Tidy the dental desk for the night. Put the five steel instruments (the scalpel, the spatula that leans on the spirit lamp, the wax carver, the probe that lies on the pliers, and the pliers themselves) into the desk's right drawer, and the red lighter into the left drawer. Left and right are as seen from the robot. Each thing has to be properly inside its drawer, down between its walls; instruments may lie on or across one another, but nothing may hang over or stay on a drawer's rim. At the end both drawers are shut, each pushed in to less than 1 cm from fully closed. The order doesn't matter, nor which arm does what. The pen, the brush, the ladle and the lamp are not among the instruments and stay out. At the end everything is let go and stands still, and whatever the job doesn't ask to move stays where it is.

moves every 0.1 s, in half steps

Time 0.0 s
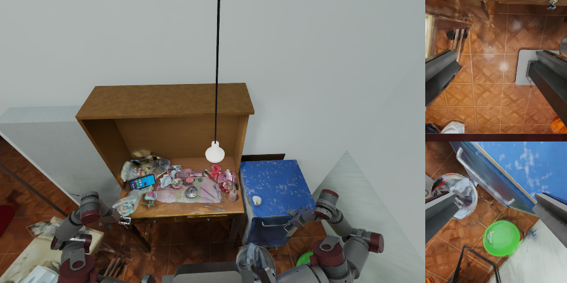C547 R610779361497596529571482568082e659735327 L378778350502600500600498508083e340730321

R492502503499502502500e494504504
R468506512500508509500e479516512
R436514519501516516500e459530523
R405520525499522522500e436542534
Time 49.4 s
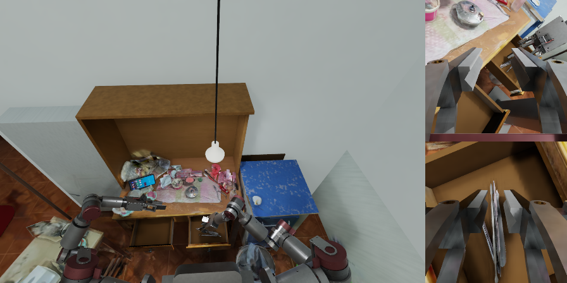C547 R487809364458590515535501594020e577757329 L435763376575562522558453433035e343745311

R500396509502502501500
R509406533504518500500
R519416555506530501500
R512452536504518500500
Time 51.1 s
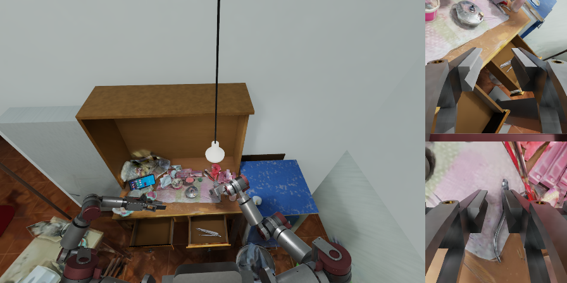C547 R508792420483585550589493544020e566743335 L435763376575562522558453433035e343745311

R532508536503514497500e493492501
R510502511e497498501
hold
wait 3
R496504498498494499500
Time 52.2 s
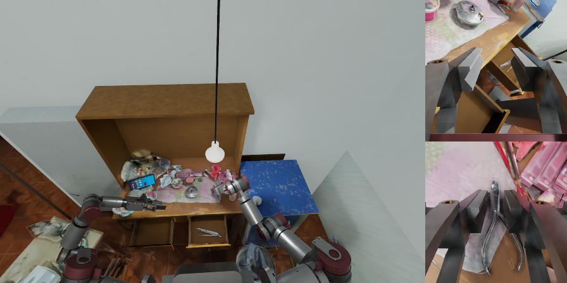C547 R509796422483585551589491545020e566744335 L435763376575562522558453433035e343745311

R501520498
R501508498500500500481
R500502500500500500481
R500500500500500500491
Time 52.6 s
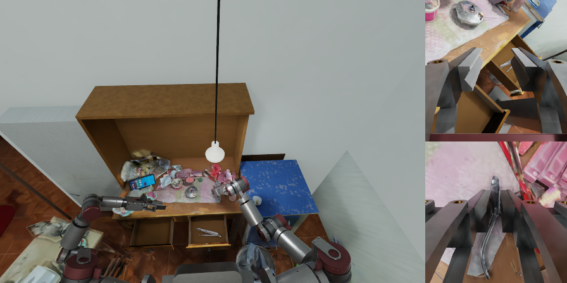C547 R509798422483585550589491545011e567744334 L435763376575562522558453433035e343745311

R500500500500500500491
R500500500500500500491
R497460492
R494422484
R483422461506484507491
R474436436509470513491
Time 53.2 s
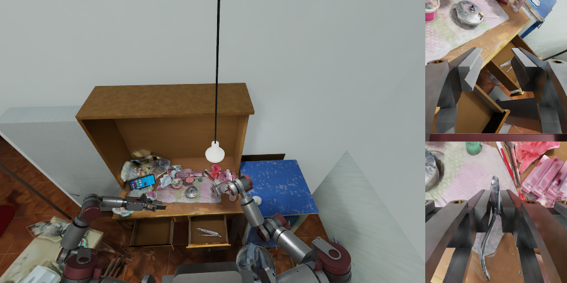C547 R506783416476582552585492552011e567745334 L435763376575562522558453433035e343745311

R478454422509470513491
R476454423511468514491
R474454422511468514491e541536488
R478454424511468514491e542530495
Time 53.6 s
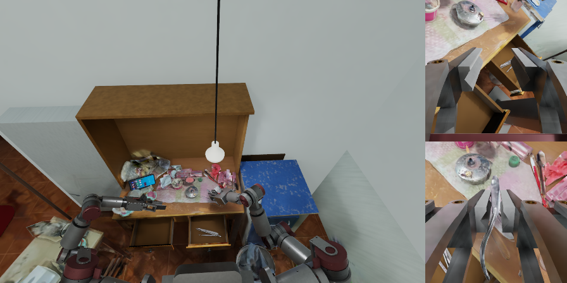C547 R500772399455574550570495571011e573754329 L435763376575562522558453433035e343745311

R479452426512466512491
R478450424509468513491
R476450423511468514490
R475450425511468514490
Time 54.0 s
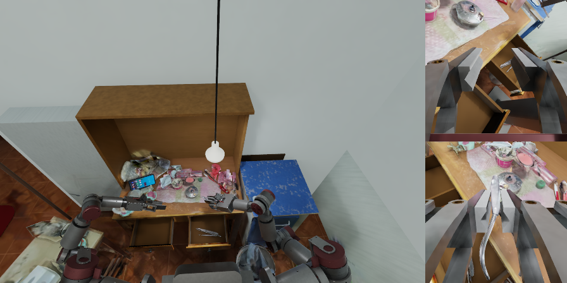C547 R495761382436564542550494586011e578758326 L435763376575562522558453433035e343745311

R489474457506482507490e516506503
R500494491e512500508
hold
hold
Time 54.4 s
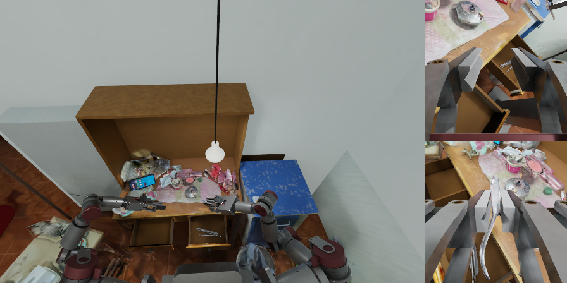C547 R495759379433563539546494588011e580759326 L435763376575562522558453433035e343745311

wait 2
R494524495497500497490e501506494
R477586483492496488490e503516479
R468660464487492474490e509528462
R473712444484490467490e513532453
